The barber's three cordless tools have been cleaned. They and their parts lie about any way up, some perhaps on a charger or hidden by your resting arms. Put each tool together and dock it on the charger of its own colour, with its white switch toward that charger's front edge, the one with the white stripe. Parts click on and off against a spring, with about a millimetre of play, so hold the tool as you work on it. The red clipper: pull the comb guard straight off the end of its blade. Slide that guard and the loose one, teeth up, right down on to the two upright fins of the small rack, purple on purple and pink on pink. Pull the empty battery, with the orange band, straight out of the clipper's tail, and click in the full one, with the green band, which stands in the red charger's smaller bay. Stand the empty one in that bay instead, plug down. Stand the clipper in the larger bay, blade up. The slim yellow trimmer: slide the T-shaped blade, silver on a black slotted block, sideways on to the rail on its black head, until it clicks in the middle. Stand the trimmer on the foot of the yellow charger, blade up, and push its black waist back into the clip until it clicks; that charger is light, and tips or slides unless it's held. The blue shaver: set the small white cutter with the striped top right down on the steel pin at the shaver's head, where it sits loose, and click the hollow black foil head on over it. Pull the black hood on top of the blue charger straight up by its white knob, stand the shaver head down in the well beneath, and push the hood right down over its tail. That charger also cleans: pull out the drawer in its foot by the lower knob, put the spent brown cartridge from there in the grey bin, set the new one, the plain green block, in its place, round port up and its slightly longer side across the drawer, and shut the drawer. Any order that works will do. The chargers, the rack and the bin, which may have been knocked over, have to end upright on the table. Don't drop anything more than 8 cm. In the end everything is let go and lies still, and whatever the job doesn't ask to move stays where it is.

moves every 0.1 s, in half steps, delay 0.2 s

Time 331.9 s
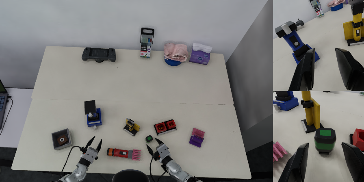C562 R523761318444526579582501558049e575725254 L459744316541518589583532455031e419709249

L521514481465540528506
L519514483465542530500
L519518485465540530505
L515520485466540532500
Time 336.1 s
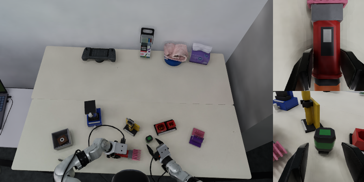C562 R523761318444526579582501558049e575725253 L485771305547588493488499401036e432720276

L498504496498500500465
L498504496
L498504496
L500504496
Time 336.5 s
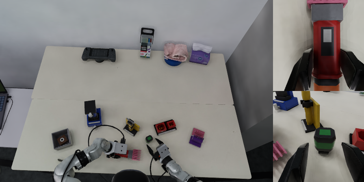C562 R523761318444526579582501558049e575725253 L485771305548588493487499401036e432720276

L498504498
L498504498
L500504498
L498504498
L498504498
L500504496
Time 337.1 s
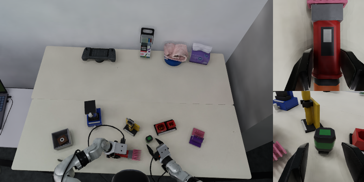C562 R523761318444526579582501558049e575724253 L485771305548588493487499401036e432720276

L500504498
L498504498
L498504498
L500504496
R509484480508486498500 L506474502502500496490
R518466459516474497500 L510442506504502492490
R516448455528460499500 L533422518515510471490
R504438460534450502500 L556414533526516455490
R503442472536448500507 L558428539533518444490
R503448476536448498507 L552438544535516442490
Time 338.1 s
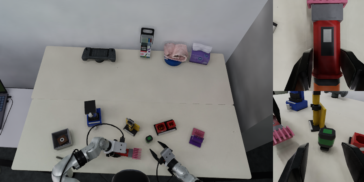C562 R526756312432520571571494570049e577720251 L487764306554584495485503401036e431718275

R497450482536448496510 L542444538539514442490
R493450488536450496507 L534444538541512444490
R482452493534452498506 L519450529538508454490
R474454495534452500500 L515452523534506460490
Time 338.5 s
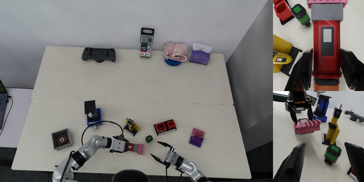C562 R525747307412508546543476587060e577719253 L494757311578563503483525405036e431722273

R466462498528460501500 L507462514523504477490
R464468502522470499500 L506470510513504487490
R478482503512486499500 L504478506508502494490
R490492504506494500500 L504482506506502496490
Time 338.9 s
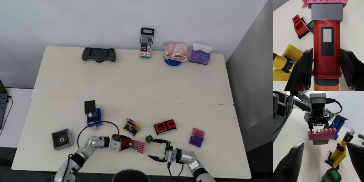C562 R518739305402502519517459589064e575721259 L496753314588546509487542410036e432726271

R500498504 L504480504506502496490
R502496506 L504482506504502496490
R502496508 L504484504
R502494508 L504488502
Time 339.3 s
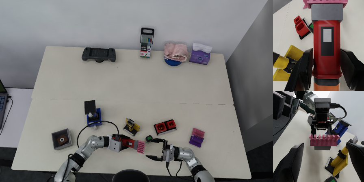C562 R516738304401502514511456589064e574722261 L496752314589546509487543411036e432726271

R502494506 L502494502
R502494504
R500496504
hold
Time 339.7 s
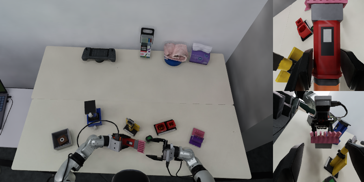C562 R516738305401502514512455589064e574722261 L496751314589544509487544411036e432725271

hold
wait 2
R488502503498502502500
R478504503
R472506501498500502500
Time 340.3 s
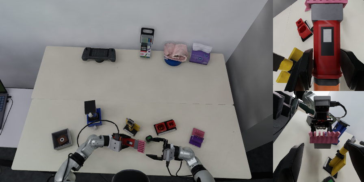C562 R516737305401501515513455588064e574722261 L497751314589544509487544411036e432725272

R476508497
R480508497
R482506497
R480506495
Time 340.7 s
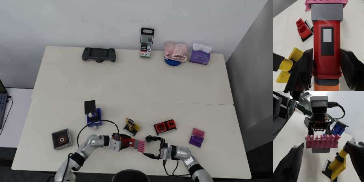C562 R513737307401499517516456588064e573723262 L497751314589544509487544411036e432725272

R478506495
R478506495
R484504495
R492506494
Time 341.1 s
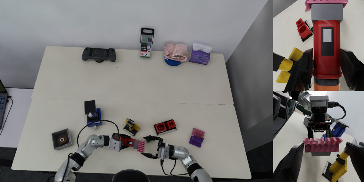C562 R510737307401499517516456588064e572724263 L497751314589544509487544411036e432725272

R494506494500498500460
R496506494500498500460
R498504496500500500460
R498504496500500498460 L500502496
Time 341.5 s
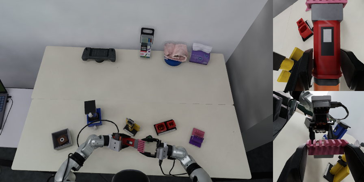C562 R509738307401499516515456589051e572724263 L496750315589544509488544411036e432725272

R498504496500498498460
R498502496
hold
hold
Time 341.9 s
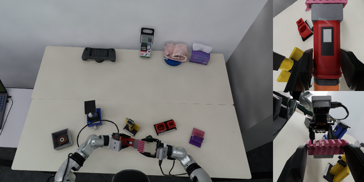C562 R509738307401499516515456588051e572724263 L496751315589544509487544411036e432725272

hold
R508496496 L498502500
R516492493 L496502502
R524486491 L494504504
R530486493 L488506507
R530486495 L486508509
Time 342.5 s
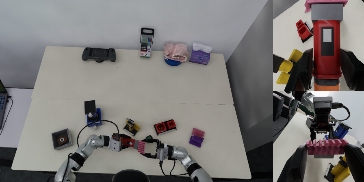C562 R510737305401500514513455589051e572723263 L497750314590543508486545412036e432725272

R518488497 L490504506
R514488499 L492502506
R514486499 L492504506
R518484497 L492504506
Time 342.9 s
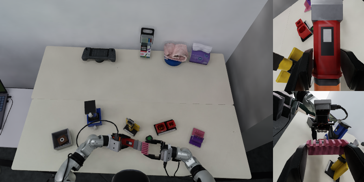C562 R513736304401501514512456589051e574721261 L496751314590543508486545412036e432726272

R518484497 L490504508
R518482497 L492502506
R512486499 L494502504
R506488502
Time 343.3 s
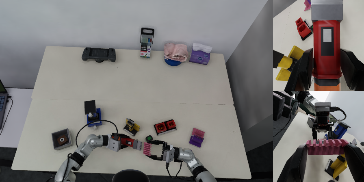C562 R516735303401501514512456589051e575719260 L495751315589544508486544411036e432726272

R504492502
R504492502
R504492504
R504492504
R502494502
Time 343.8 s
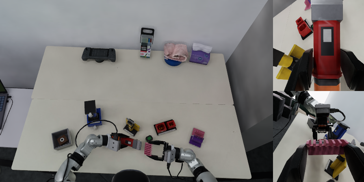C562 R517734303401501514513456589051e576719259 L495751315589544508487544411036e432725272

hold
hold
hold
hold
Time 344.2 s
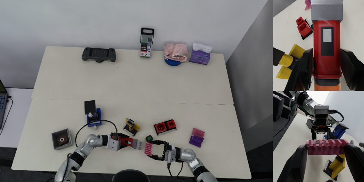C562 R517734303401500515513456589051e576718259 L495751315589544509487544411036e432726271

hold
R534494502494510498490
R566486505486518497490
R597478511478532497490
R607474517472540501490
R609478523468546502490
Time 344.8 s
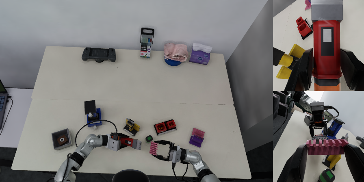C562 R527732304403504525522462590051e579712255 L495752315589544509487544411036e432726271

R604482529468548502490
R596490531468550500490
R592498532466550498490
R586506532466552498490
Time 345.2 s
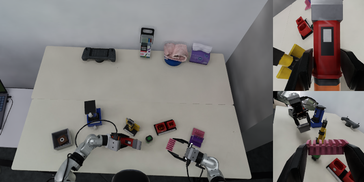C562 R544729308413511548544477587051e581702250 L495752315589544509487544411036e432726271

R584512532464552498490
R580518530462554498490
R577520528462554498490
R573526528462552498490
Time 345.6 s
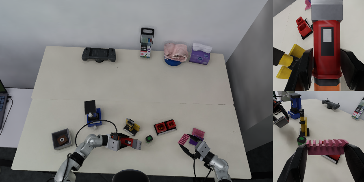C562 R558729314431524568568491573051e580693248 L495752315589544509487544411036e432726271

R571526529462552498490
R568526531464552496490
R567526529464552494490
R563530529464552496490
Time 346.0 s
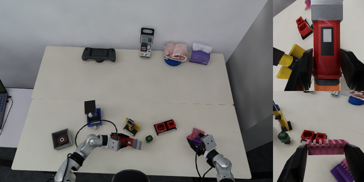C562 R570732319454541579587504548051e578688247 L495752315589544509487544411036e432726271

R563532529464554496490
R561536527462554494490
R561538525462554494490
R559544523462554492490
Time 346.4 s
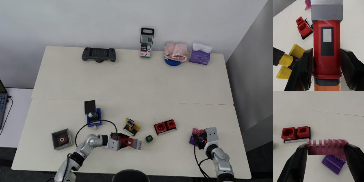C562 R578738325479558578598511519051e579691249 L495752315589544509487544411036e432726271

R561552519459554488490
R553562515459554490490
R545574512458552492490
R540572504463546490490e463550572
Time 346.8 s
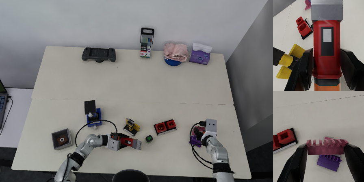C562 R584746333503575566598510483051e578702260 L495752315589544509487544411036e432726271

R522570501470536491490e461544560
R528536497484524491490
R526508497494514492490
R518496497498504492490
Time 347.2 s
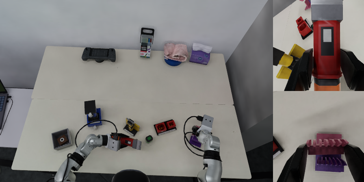C562 R587758334516585549593504463051e573710271 L495752315589544509487544411036e432726271

R508496500
R506496500
R506496502
R504496502
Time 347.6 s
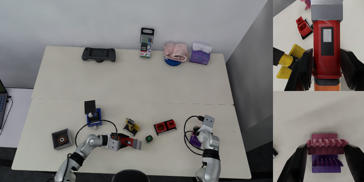C562 R589759334520586547591502459051e572710272 L495752315589544509487544411036e432726271

hold
hold
hold
hold
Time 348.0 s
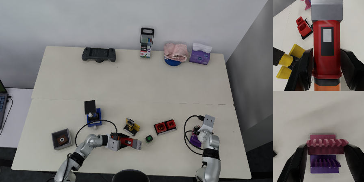C562 R589758334521586547591500459051e572710272 L495752315589544509487544411036e432726271

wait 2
R500506502498500502490
R502510502494500502490
R502510500
R508510494
R504508496
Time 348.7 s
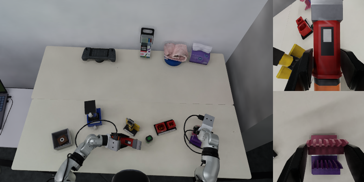C562 R589759335520586546591500460051e571710274 L495752315589544509487544411036e432726271

R502504498
hold
hold
hold
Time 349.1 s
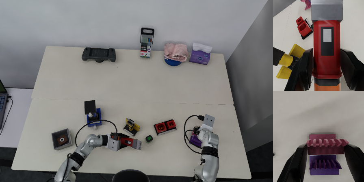C562 R590760334521587545591499459051e570710274 L495752315589544509487544411036e432726271

R502502500
R502504500
R502506500
R500510500
R500512500
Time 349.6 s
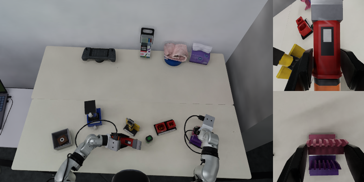C562 R590760334521587545591499459051e570710274 L495752315589544509487544411036e432726271

R500514498
R500510498
R500506498
R500504498
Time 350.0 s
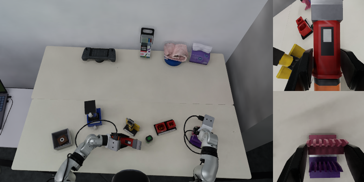C562 R590762334521587545591499459051e570710275 L495752315589544509487544411036e432726271

R500504498
R500504498
R500504498
R500504498
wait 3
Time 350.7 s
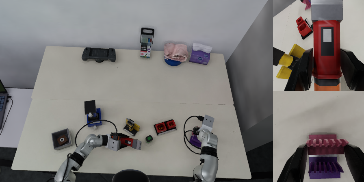C562 R590762334521587545591499459051e570711275 L495752315589544509487544411036e432726271

hold
R500508500
R500516500
R500520500
R502520500
R502512500
R502504500
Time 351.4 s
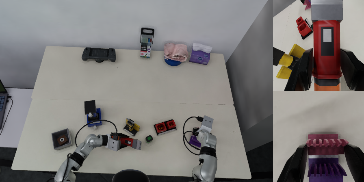C562 R590765334520587545591499459051e569712275 L495752315589544509487544411036e432726271

R500500500500500500515
R500500500500500500515
R500500500500500500512
hold
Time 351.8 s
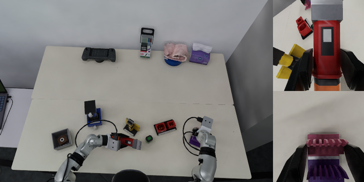C562 R590766334520587545591499459063e569712275 L495752315589544509487544411036e432726271

hold
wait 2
R498486494 L488482507488498491490
R495474486 L477464515477494481490
R485466485 L473448521465492472490
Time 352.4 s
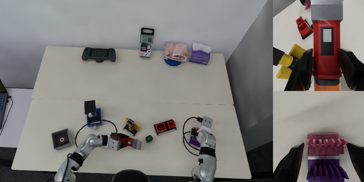C562 R590766334521587544591499459064e569712274 L494751315590544508487543411036e432725272

R481460489 L477436523458490464490
R468452500510492496500 L485436521452490462490
R456446508517486487500 L491438516450490460490
R439438517527478475500 L497442516450490462490
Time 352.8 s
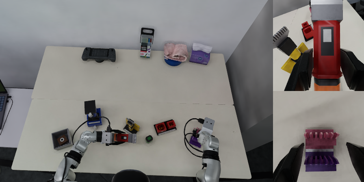C562 R590761330524587544591495460064e573712269 L490743319596528505499520402036e432724273

R429428521534474466500e510526465 L499444514450490462490
R425432520538472462500e505532470 L503446512452492462490
R431426521544472460500 L503448512452492460490
R441432515544474456500 L505450512452492460490
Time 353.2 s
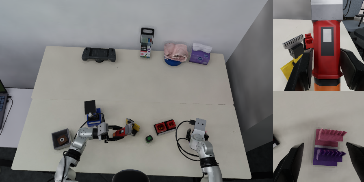C562 R581754330530577556594485470064e576714264 L489735321599511506507493400036e432724273

R436442511542472456500 L507452512452492462490
R438452505540474456500 L506456510452492462490
R438458501538474454500 L506462508450492462490
R438462499538474454500 L506470508450492462490
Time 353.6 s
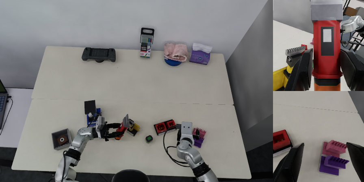C562 R570746332536553576592466481064e576718260 L489727324599491512508463407036e432724273

R438464499538472454500 L506474508452494462490
R438468495538472456500 L504484508460494466490
R438470493538472456500 L502494506469496471490e513528489
R435474491538472456500 L502496504483498485490e514524493
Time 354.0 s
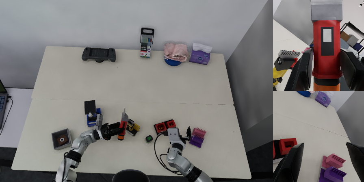C562 R559741332533527591583445486064e574722260 L490724326594476523503436423036e433726272

R433476491538472454500 L500494502494500494490
R431478489538472454494
R435480489538474454494
R435482487538474454494
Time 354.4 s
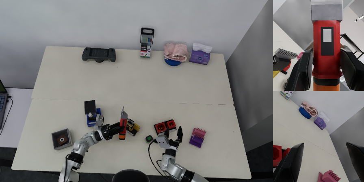C562 R548737330520500598568428486063e572725260 L490723327591470528498428430036e434729271

R433484485538474456500
R431486483536472456500
R431488483536472456500
R431490481536472454500
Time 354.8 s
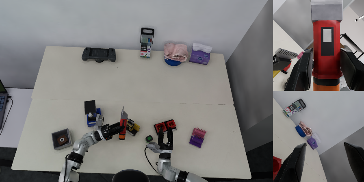C562 R537735328502476597549416478057e570727263 L490723327591470528498428430036e434729271

R429494479536472454500
R429494479536474454494
R429496479536474456494e481508517 Le506510498
R427498478536474456500e481508517 Le506510498
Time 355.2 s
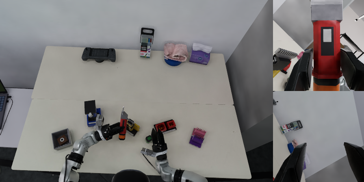C562 R525734326477460588530411467055e567728267 L490723327591470528498428430036e435730271

R427498476536474454500
R423498476536474454500
R423504474534474454500
R418506470534474456500
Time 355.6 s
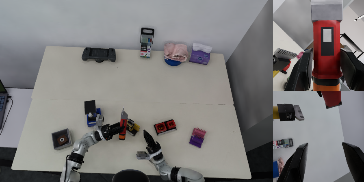C562 R510734322449452571511414450051e563728271 L490723326591470528498428430036e435730271

R418508468534474456500
R426508470530478462500
R439510473525482469500
R463506484513490483500
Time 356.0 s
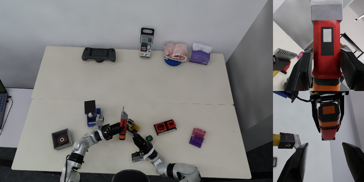C562 R496735317427456552499424435051e559727276 L490723326591470528498428430036e435731271

R482502491508496494500
R496498496
R496496498
R496496498
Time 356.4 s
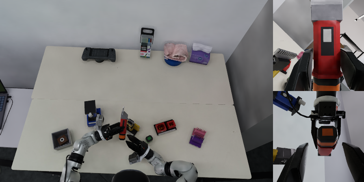C562 R492737315421460547496428431051e557727278 L490723326591470528498428430036e435731271

R498496498
R498496498
R498496500
hold
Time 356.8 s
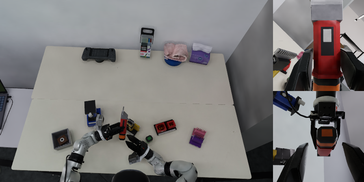C562 R492737315421459546496428431051e556727278 L490723326591470528498428430036e435731271

R494492502502494500500
R488488507504490498500
R483484511506490496500
R483486511504494498500
R485490511
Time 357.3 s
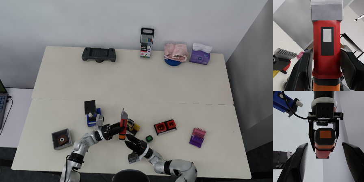C562 R490735315419459542498430429051e556726280 L490723326591470528498428430036e435731271

R492494508
R492494510
R490492510
R489490513
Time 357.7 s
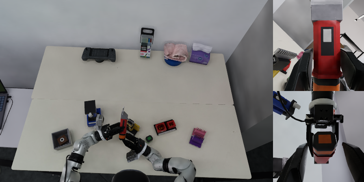C562 R488734316418459540500430429051e554725281 L490723326591470528498428430036e435731271

R489490513
R493494512
R498496510
R502496508500500500460
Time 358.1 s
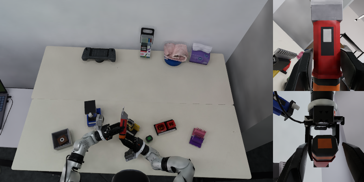C562 R485733317418459540500430428051e553725282 L490723326591470528498428430036e435731271

R502496506500500500460
R502496506500502500464
R502496508500502500465
R502496506500502500465
